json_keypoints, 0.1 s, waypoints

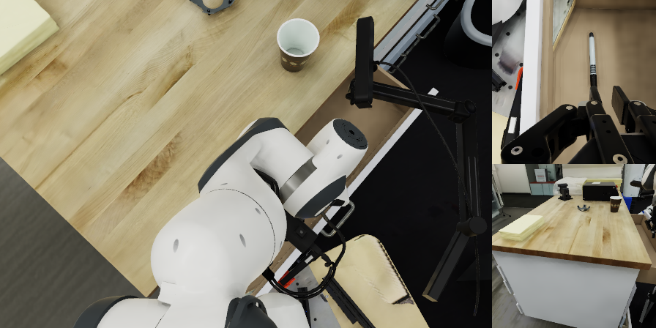R 231 -104 168, -16 50 -85, 93 36 4, 20. Camera 139 -9 1207, 23 -11 -97, -44 -90 0
{"arm": {"points": [250.1, -164.6, 270.0, 212.6, -111.4, 167.2, 249.6, -97.1, 168.8]}}

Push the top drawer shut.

{"arm": {"points": [213.7, -187.6, 307.3, 192.9, -141.0, 196.9, 230.1, -127.3, 202.9]}}
